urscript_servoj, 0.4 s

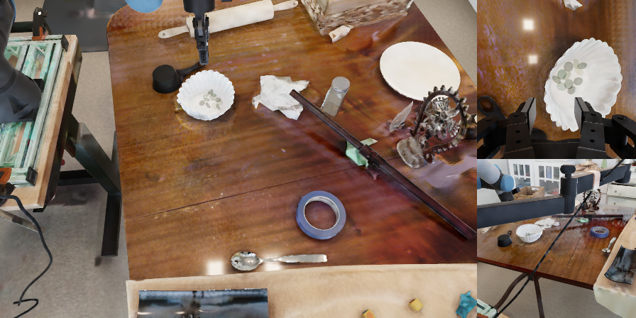R joints -178 -71 111 -129 -117 2, 532 45 103, 1 -45 -89, 0 -89 45, 40. Camera 581 -595 738, 3 46 -89, 100 -6 0
servoj([-3.1002, -1.2415, 1.9444, -2.2558, -2.0396, 0.0430])
rq_move(134)

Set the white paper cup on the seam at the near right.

servoj([-3.1403, -1.1458, 2.0120, -2.4360, -2.0398, -0.0019])
